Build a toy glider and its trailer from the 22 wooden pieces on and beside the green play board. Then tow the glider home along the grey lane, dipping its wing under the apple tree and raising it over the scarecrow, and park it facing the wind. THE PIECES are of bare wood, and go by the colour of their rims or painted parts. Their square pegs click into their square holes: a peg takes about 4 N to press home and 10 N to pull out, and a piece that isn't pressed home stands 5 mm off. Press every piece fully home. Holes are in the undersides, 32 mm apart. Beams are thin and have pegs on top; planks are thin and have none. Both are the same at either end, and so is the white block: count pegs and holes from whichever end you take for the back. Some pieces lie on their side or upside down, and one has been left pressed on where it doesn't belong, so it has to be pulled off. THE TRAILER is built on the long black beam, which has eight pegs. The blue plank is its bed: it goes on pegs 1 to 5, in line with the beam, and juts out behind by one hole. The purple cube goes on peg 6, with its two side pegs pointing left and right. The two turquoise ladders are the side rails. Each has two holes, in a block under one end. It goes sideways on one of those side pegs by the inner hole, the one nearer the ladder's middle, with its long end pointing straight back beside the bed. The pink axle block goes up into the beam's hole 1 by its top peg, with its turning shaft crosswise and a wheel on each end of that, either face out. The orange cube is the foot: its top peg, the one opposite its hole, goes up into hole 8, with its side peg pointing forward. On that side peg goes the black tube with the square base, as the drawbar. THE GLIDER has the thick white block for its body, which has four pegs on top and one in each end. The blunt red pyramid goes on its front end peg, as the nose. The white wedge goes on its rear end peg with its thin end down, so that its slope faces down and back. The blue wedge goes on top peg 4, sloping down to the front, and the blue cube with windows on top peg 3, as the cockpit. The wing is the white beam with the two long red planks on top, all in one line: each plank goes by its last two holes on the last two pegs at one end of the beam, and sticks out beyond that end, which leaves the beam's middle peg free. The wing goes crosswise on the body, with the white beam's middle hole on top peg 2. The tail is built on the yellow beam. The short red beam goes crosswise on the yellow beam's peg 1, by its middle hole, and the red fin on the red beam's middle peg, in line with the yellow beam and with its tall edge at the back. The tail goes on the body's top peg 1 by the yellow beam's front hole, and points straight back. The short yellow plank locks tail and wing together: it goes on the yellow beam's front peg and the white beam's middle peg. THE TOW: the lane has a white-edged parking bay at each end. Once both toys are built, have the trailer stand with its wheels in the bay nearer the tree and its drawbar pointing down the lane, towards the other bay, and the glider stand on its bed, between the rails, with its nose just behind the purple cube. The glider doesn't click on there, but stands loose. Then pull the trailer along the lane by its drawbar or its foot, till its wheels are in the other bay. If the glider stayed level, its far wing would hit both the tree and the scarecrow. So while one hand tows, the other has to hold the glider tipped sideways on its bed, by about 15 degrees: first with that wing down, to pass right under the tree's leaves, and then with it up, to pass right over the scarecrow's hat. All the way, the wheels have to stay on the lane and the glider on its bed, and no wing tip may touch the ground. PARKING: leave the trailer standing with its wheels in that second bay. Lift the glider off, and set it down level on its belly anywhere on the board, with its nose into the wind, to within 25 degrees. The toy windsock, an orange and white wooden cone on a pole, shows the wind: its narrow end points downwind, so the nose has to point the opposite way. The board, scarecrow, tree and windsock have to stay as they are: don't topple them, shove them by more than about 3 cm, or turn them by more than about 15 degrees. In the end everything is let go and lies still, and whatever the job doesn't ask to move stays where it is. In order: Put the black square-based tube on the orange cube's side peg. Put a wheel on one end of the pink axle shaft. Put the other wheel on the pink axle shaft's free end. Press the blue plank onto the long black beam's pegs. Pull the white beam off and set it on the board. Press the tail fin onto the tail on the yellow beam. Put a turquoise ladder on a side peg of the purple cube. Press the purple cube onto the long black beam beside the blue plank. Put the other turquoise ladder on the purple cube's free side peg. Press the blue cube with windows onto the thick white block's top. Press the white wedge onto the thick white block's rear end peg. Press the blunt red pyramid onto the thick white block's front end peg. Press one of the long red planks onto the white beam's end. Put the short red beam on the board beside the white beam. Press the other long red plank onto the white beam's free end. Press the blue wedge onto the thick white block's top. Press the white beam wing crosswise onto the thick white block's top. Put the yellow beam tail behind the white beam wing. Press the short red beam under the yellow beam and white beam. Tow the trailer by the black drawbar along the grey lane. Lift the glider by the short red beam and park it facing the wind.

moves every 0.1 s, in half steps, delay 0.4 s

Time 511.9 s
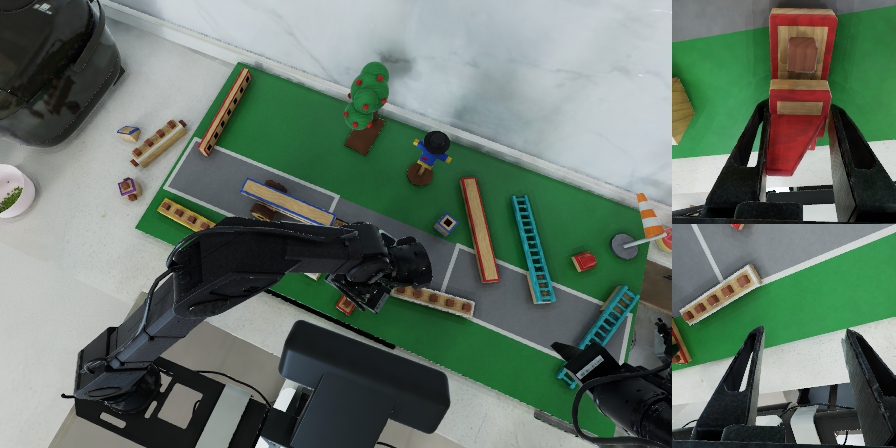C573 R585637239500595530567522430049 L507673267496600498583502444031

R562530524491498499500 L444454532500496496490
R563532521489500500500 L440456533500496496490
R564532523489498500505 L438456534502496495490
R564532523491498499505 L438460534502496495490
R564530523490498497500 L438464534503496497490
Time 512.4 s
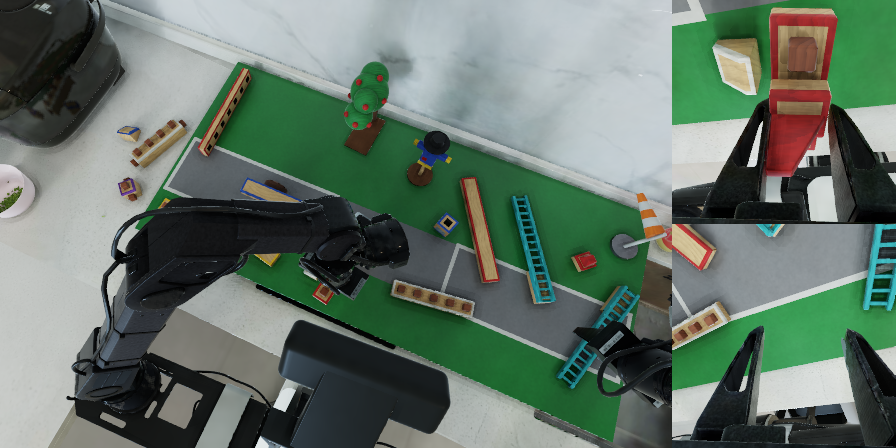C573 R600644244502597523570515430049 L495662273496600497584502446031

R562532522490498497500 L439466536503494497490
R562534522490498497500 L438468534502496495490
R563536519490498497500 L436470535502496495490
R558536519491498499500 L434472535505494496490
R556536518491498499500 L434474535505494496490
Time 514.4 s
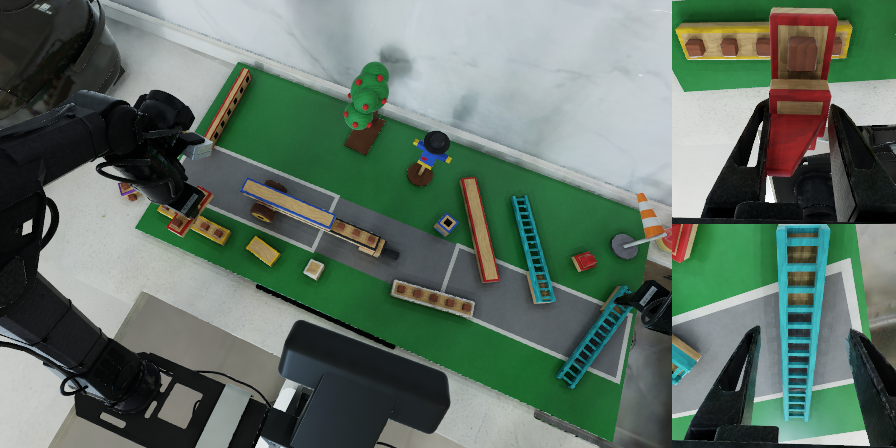C573 R633664255505600505574500432053 L430652303499600494588498452031

L462514523
L471510519
L480504516
L489504511
L495506508
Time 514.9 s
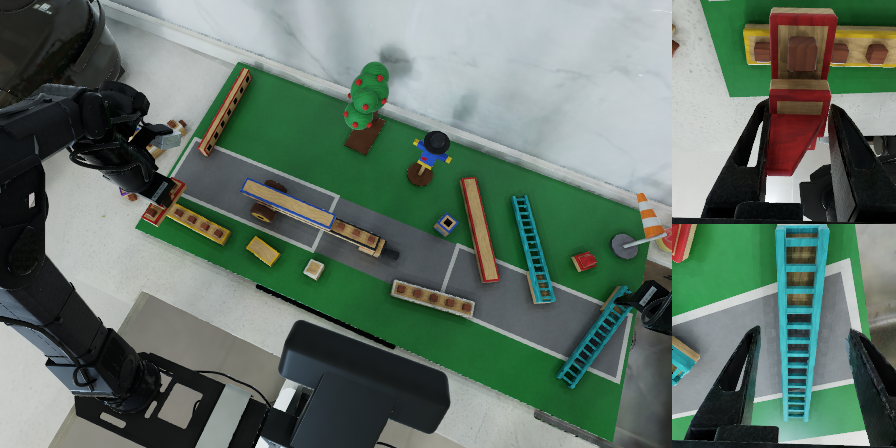C573 R634664255505600505574500432053 L416658309498600493589499455031

L496506506
L498506505
L498504507
L496504508
L496504508
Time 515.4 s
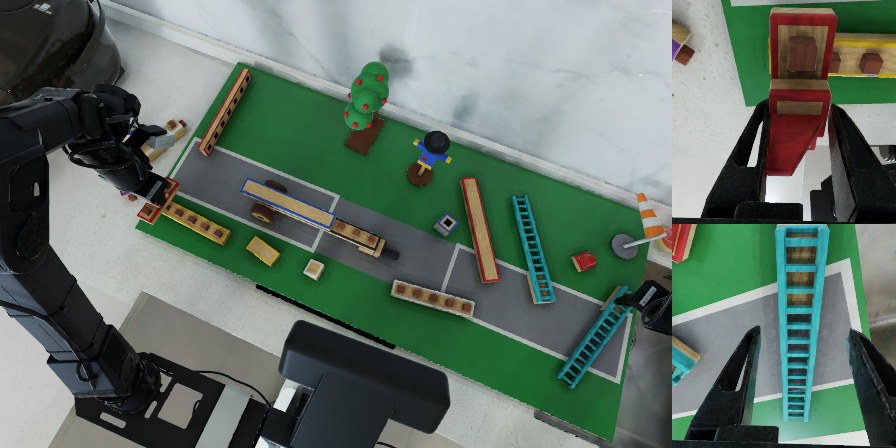C573 R634665255505600505574500432053 L413662310498600493590499456031

L498498507
L500492506
L502488506
L503488507
L503488507
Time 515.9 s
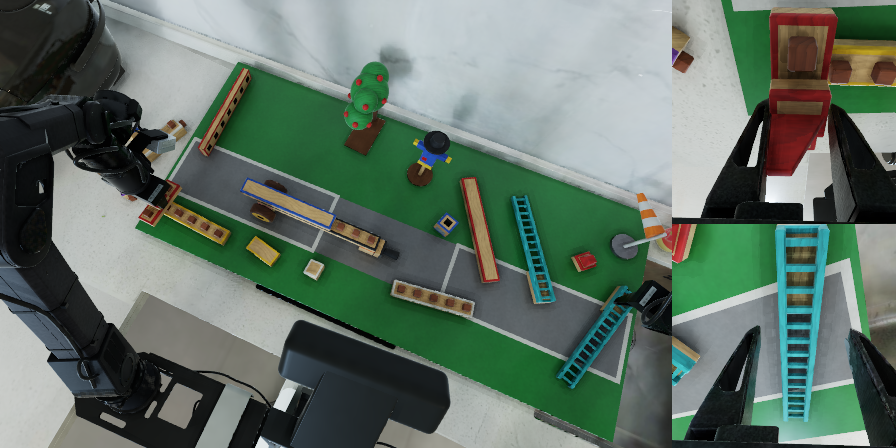C573 R634665255505600505574500432053 L412665310498600493590499456031

L503488507
L502492506
L501494504
L501496504
hold
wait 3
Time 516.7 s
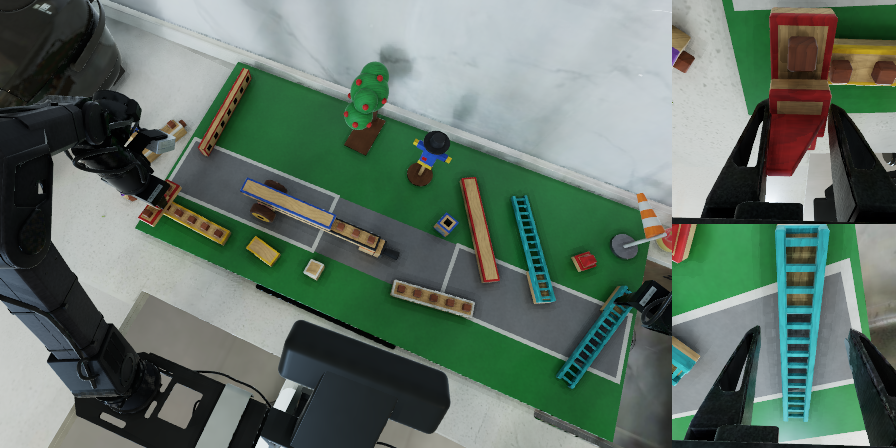C573 R634665255505600505574500432053 L412664310498600494590499456031

L501504497503502497490
L502508495507502495490
L501512491
L497514493
L496514495
L496512495
L496512495
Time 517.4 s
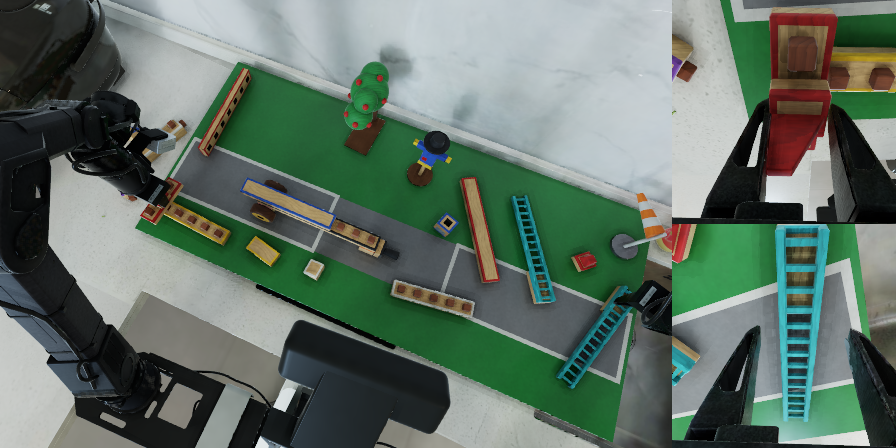C573 R634665255505600505574500432053 L412665311500600498589499454031

L497512497
L497512497
L496510495
L496506495
L498506494
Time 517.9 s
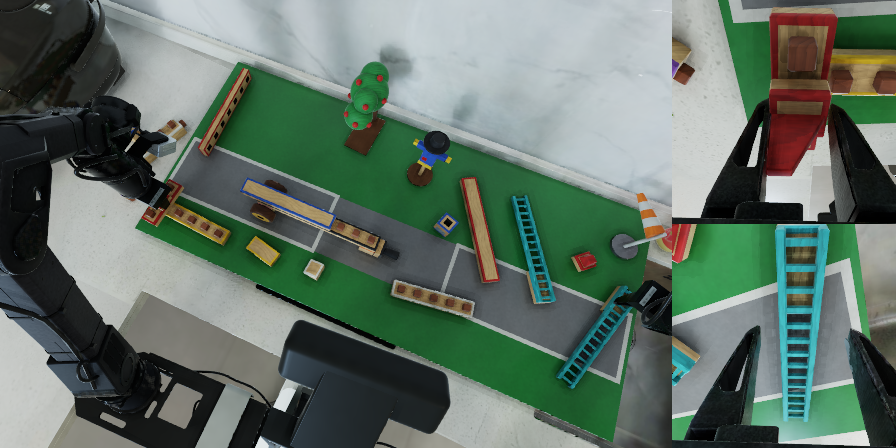C573 R634665255505600505574500432053 L412667311500600499589500454031

L499506496
L499506496
L498506494
L499506496
L499506496
L499506496
L499504496
L499504496
L499504496
L499504496
L499504496
L499504496
L499504496
L499494498
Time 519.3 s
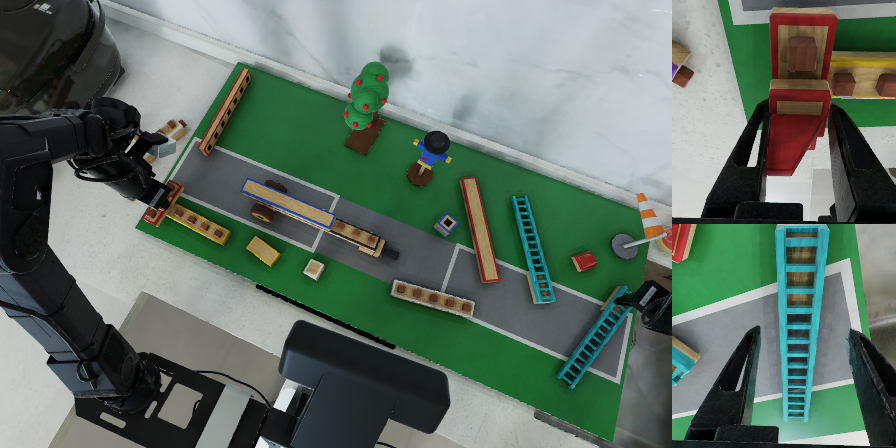C573 R634665255505600505574500432053 L412667311500600499589499454031

L499486498
L501486497
L504484499
L503488503
L502492506
L502494506
L502496506
L502496506
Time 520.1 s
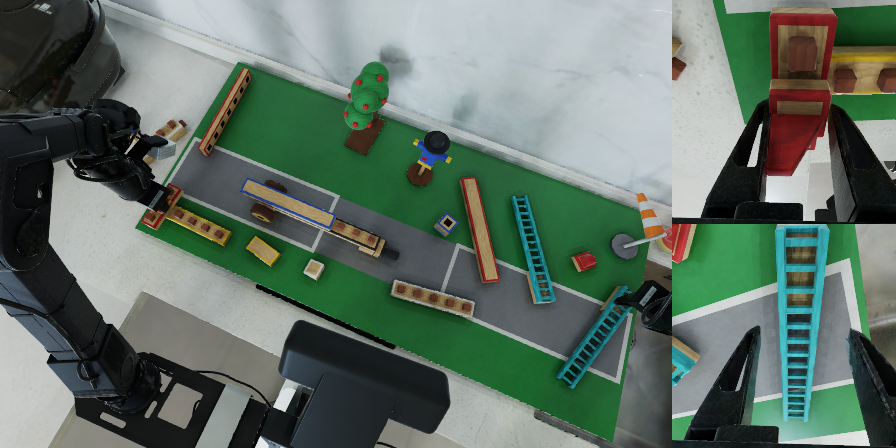C573 R634665255505600505574500432053 L412667309500600496589498455031

L503496507
L501496508
L500498506504500500490
L500496506
L500494506
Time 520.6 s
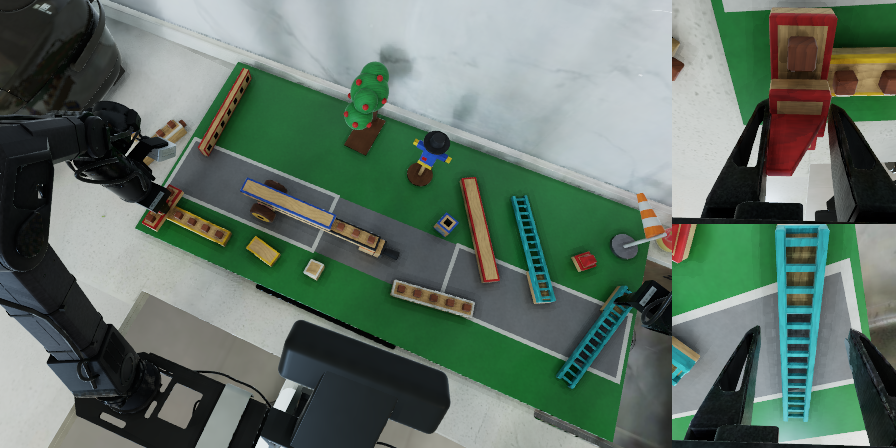C573 R634665255505600505574500432053 L412668309500600496589498455031

L500494506
L500494506
L500494506
L500494506
L500494506
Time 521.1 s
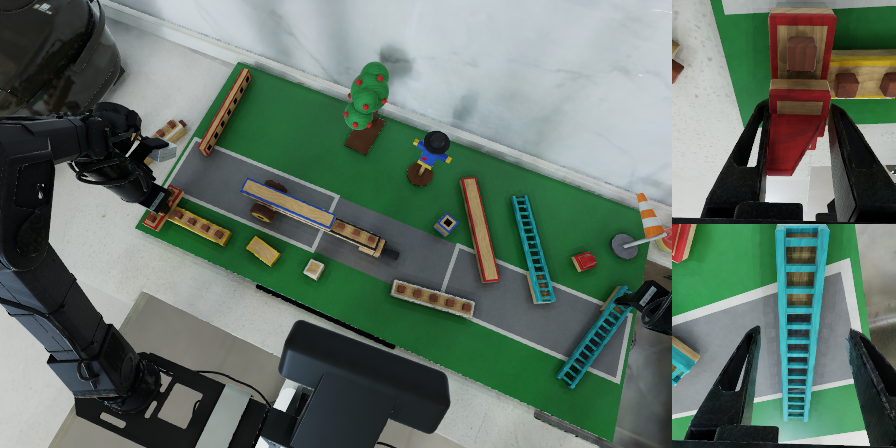C573 R634665255505600505574500432053 L411669309500600497589498455031

L501496504
L501496502
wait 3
L501504497
L503510497498500501490
L503510497
L501510497498500501490
L500512496
L500512496
L500510496
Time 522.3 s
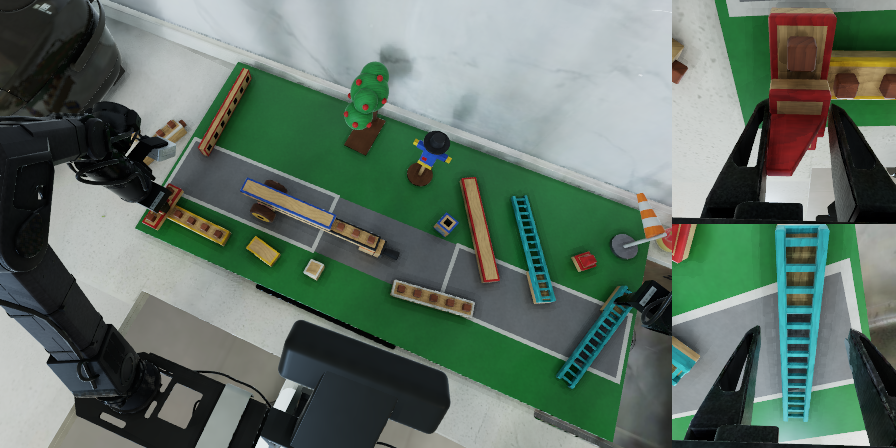C573 R634665255505600505574500432053 L411669310500600498590499456031

L500508496
L500508496
L500508496
L500506496
L501504497
